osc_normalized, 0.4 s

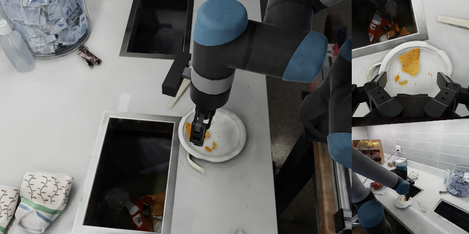R 294 94 45, 1 0 -100, -20 -98 0, 85. Camera 297 491 652, 8 -56 -83, -99 -15 0

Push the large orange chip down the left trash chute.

[0.002, 0.000, 0.003, -0.003, -0.001, -0.006, -1.00]
